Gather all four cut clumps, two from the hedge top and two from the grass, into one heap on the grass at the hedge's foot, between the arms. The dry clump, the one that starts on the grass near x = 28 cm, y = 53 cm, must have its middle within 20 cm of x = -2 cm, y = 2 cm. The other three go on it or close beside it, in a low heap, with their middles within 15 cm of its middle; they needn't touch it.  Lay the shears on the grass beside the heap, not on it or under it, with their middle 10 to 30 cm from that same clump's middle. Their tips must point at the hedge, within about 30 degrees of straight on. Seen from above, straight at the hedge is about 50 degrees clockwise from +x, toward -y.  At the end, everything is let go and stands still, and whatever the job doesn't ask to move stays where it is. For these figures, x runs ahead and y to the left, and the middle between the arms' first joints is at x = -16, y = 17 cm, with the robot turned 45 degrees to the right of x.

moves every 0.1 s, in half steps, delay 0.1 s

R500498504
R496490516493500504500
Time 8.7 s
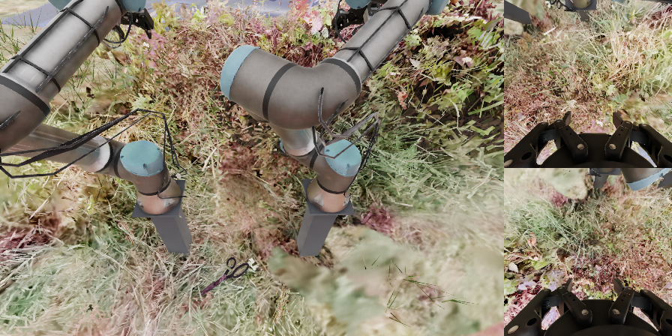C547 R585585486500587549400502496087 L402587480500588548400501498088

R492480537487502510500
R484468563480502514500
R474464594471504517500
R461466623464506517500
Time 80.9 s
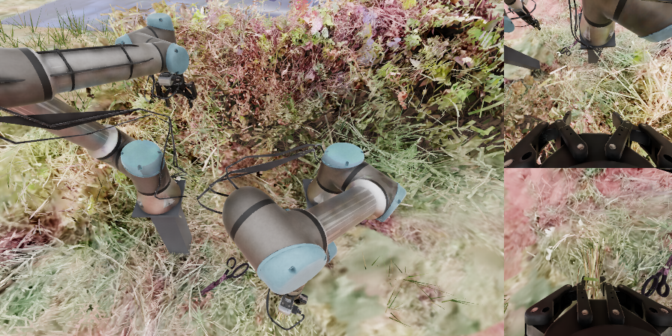C547 R535765321500600500408500539033 L429647464500600501400500506087

R374512586502508503490
R356514610503510505490
R346516640505512504490
R343516667506514506490
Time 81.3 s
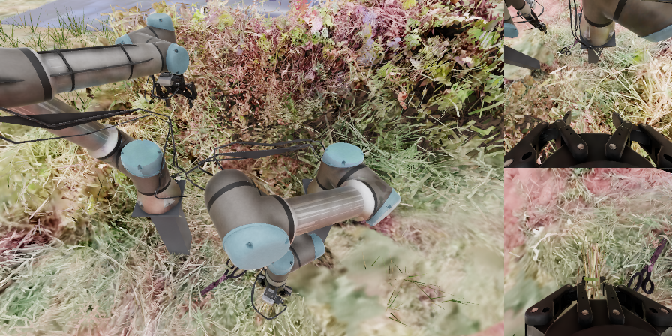C547 R521766330498600501409498542033 L429647464500600501400500506087

R347518693508514505490
R358518716509514504490
R398514674507510500490
R414514685507510500490
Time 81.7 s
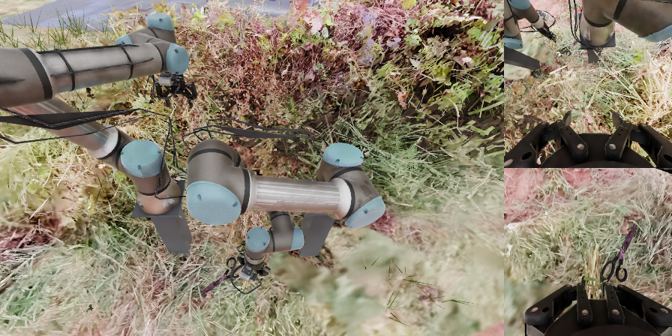C547 R502767351496600504412495547033 L429647464500600500400500506087

R431514698507512500490
R444516719509512499490
R459516733508514498490
R479516735510514497490
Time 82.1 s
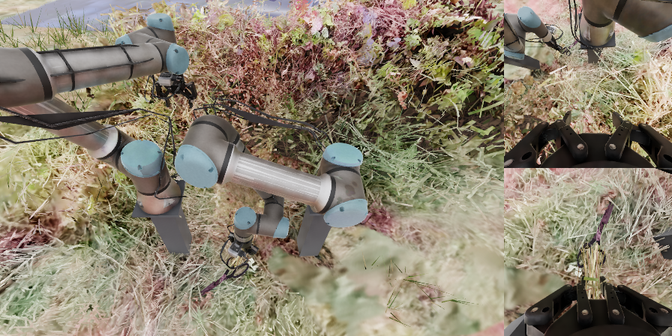C547 R492769375496600507414493551033 L429647464500600500400500506087

R498516724509512495490
R512514705507510496490
R522512675507510496490
R525510641504508495490
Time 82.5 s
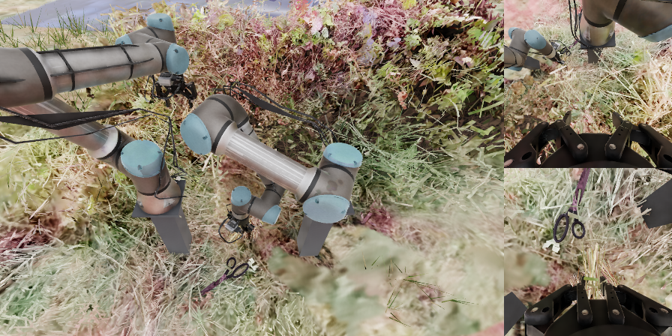C547 R490771402497599511417492555033 L429647464500600500400500506087

R523508602502506496490
R517506564
R511504535
R507504517
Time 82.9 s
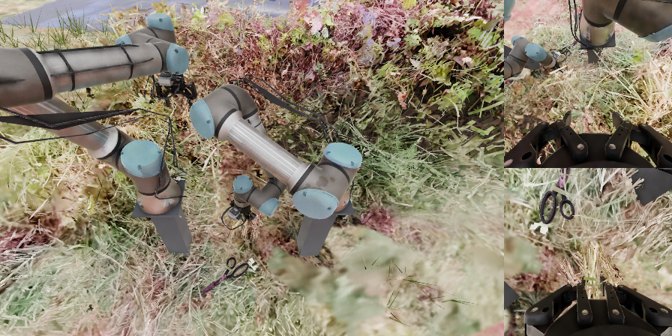C547 R492771416499599512419492557033 L429647464500600500400500506087

R505504509
R504502502
R503502501
hold
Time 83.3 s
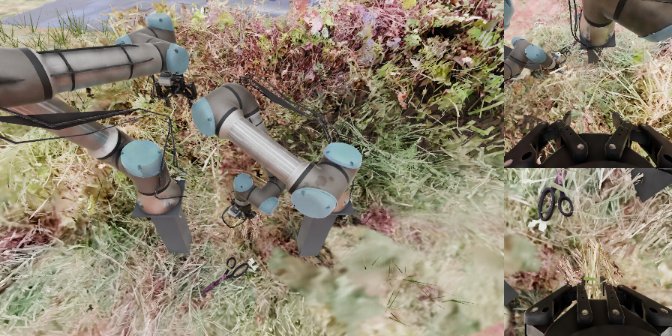C547 R493772417499599512419492558033 L429647464500600500400500506087

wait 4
R499508498
R501516497
R501522497
R499528498
R498530501
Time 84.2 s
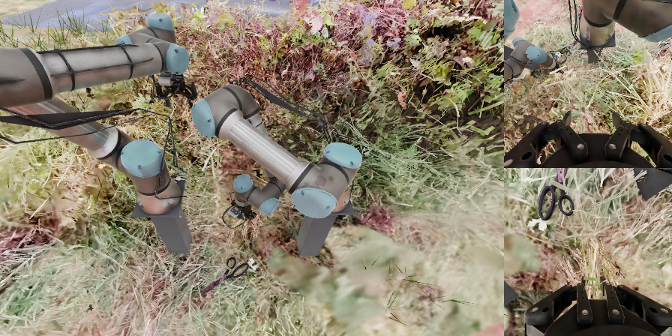C547 R493773417500599512419493558033 L429647464500600500400500506087

R499532503
R499524503501500502529
R499516503501500502529
R499510503501500502529
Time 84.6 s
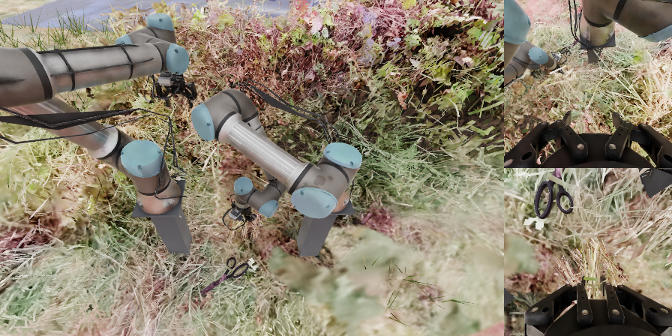C547 R493777417500599512419493558033 L429647464500600500400500506087

R498506501500500500529
R498502501500500500528
R498498501500500500513
R499478498
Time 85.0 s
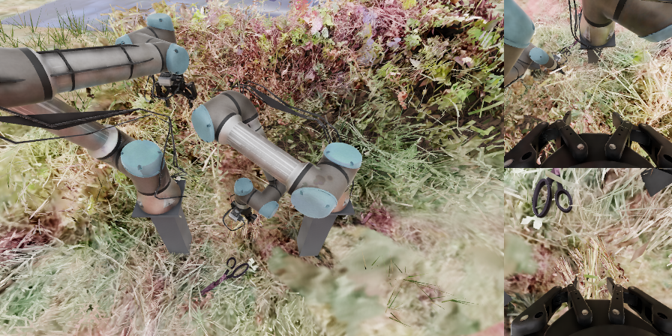C547 R493778417499599512419492558062 L429647464500600500400500506087

R499456498
R493432481495490499500
R489414462489480497500
R483414443485468497500
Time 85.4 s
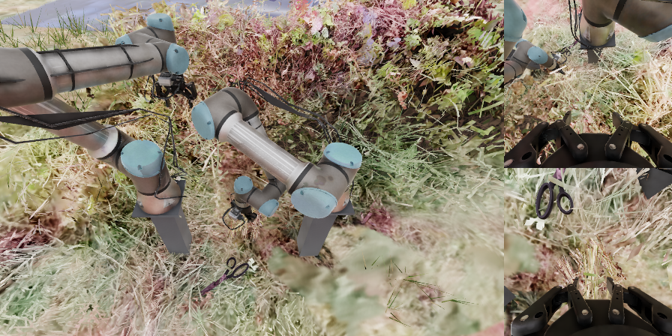C547 R493774417500599512418493557062 L429647464500600500400500506087

R479420429481460495500
R480434431482462497500
R482448434482464497500
R488464452487474498500
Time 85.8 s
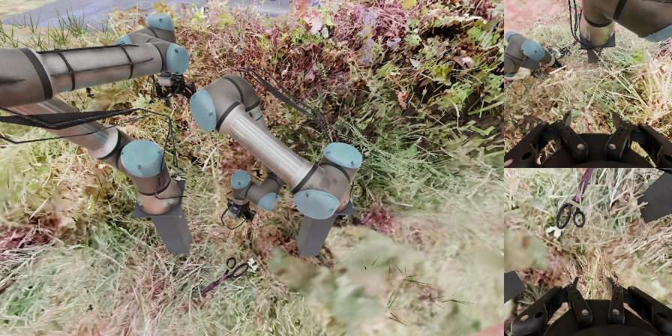C547 R490765410500600505411498545062 L429647464500600500400500506087

R491476468491484501500
R496486481496492500500
R498492492
R500494496
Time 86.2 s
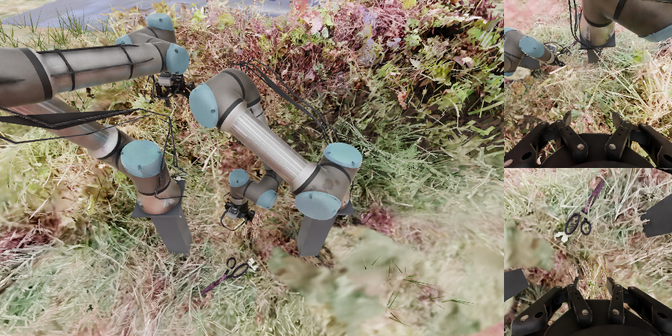C547 R489762405500600500407500537062 L429647464500600500400500506087

R499496498
R499496498
hold
hold
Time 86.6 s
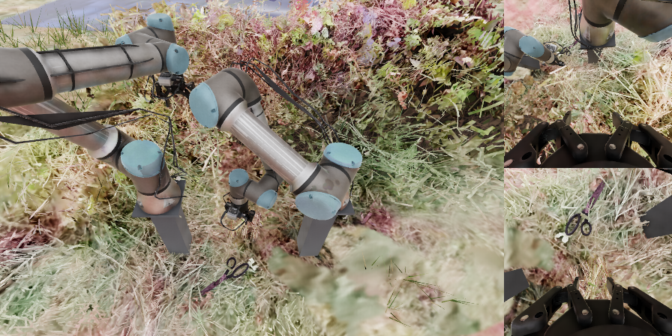C547 R489761405500600500407500537062 L429647464500600500400500506087

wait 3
R498504497
R492510486500504500500
R481522472500510500500
R470536453498518501500
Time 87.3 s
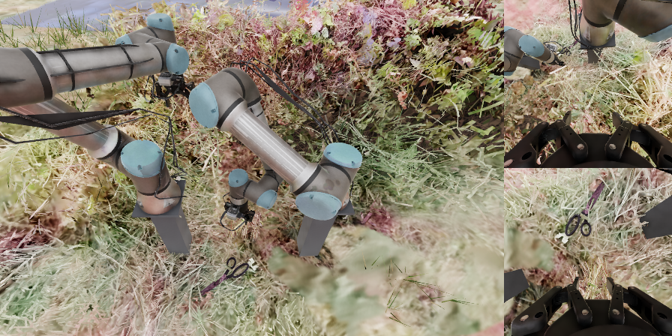C547 R489761404500600500407500538062 L429647464500600500400500506087

R459550431498524501500
R452562407498532501500
R448572389498536501500
R449580370496540500500
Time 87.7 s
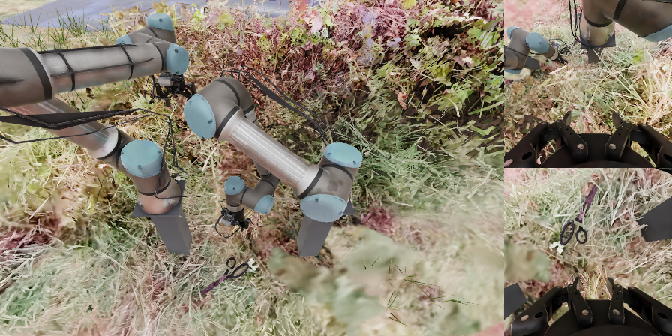C547 R483767395499600500412500548062 L429647464500600500400500506087

R453586358496542500500
R460588349496544500500
R469588344496544500500
R478584348497542499500
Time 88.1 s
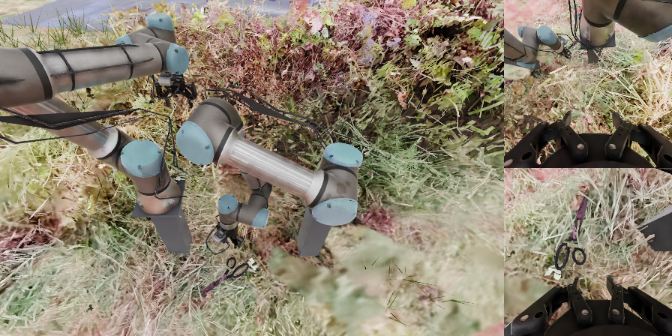C547 R477777378499600498422500563062 L429647464500600500400500506087

R486578355496540498500
R495570370496534498500
R500558391496528498500
R503544419497520499500
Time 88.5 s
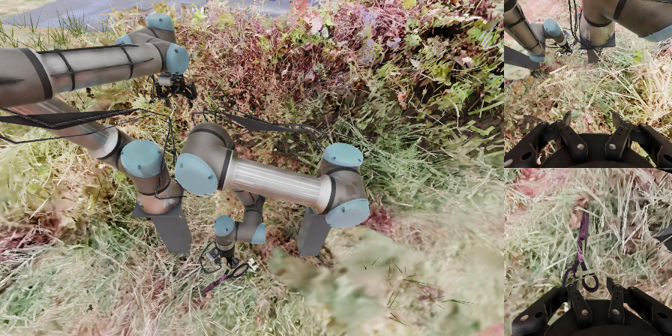C547 R475786361499600497433502574062 L429647464500600500400500506087

R503530447499514498500
R503518470500508500500
R503510485
R503506494
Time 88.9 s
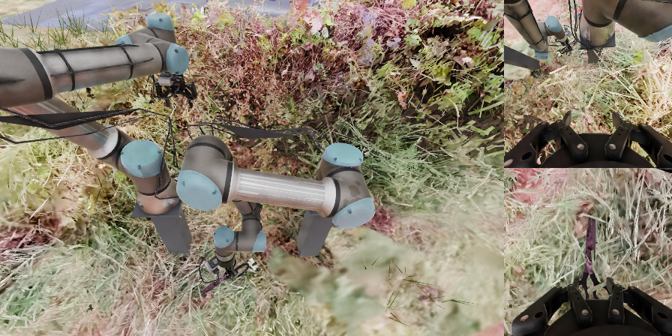C547 R476789355499600496437502578062 L429647464500600500400500506087

R501504497
hold
hold
hold
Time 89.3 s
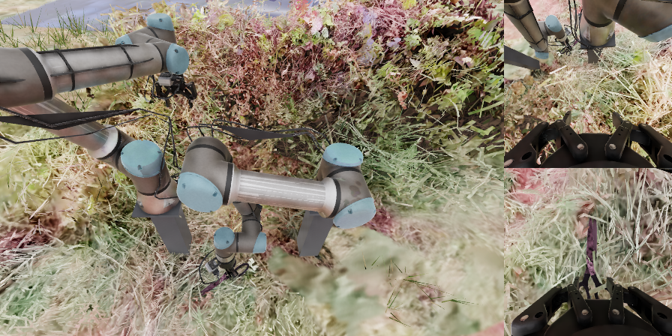C547 R476790355499600497438502578062 L429647464500600500400500506087

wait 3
R500502500
R499502498
hold
R498502497
R500504496500502500500
R500504496
R500504496
R500504496
R500504496
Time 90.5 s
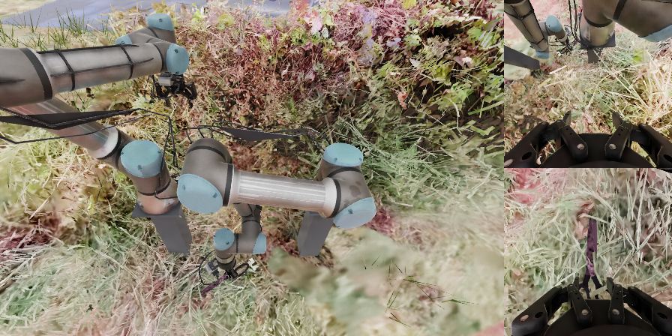C547 R475790354499600497438502578062 L429647464500600500400500506087

R500504496500502500500
R500504496
R500504496
R498504497500504500500
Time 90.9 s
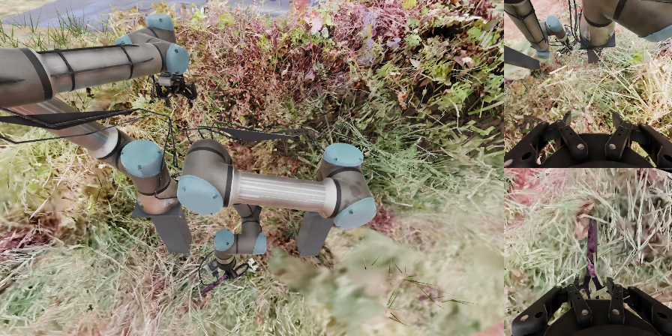C547 R475791354499600497438502579062 L429647464500600500400500506087

R498504497
R498504497
R500504496
R500504496
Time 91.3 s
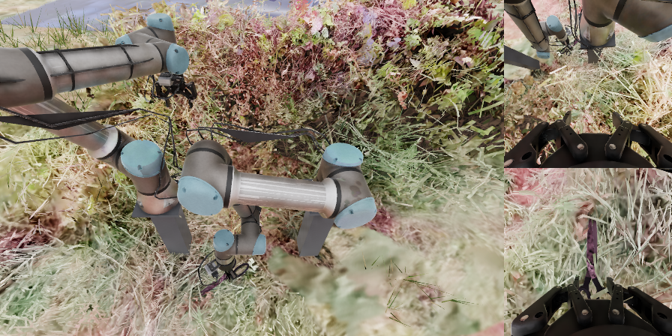C547 R475791353498600497439502579062 L429647464500600500400500506087

R500504496
R501504497
R501504497
R501506497
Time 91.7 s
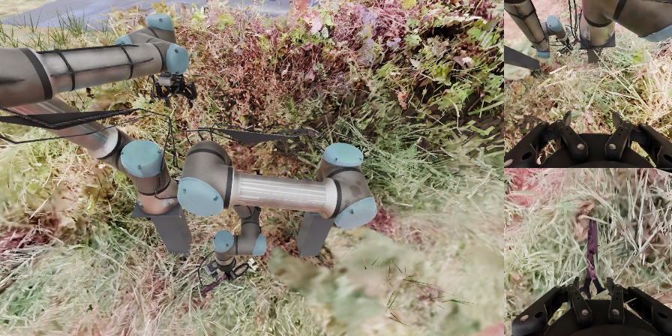C547 R475792353498600497440502580062 L429647464500600500400500506087

R500506500
R500506500
R500506500
R500506500
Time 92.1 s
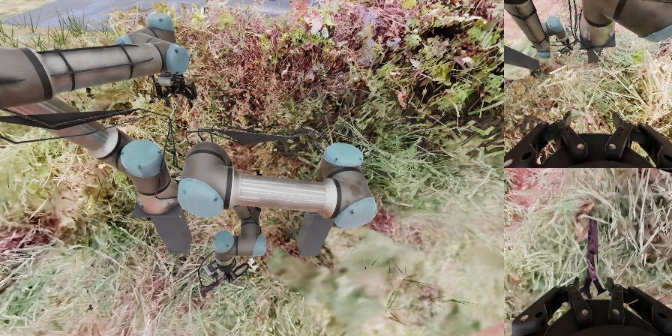C547 R475792353498600497440502580062 L429647464500600500400500506087

R500506500
R500506500
R500506500
R500506500
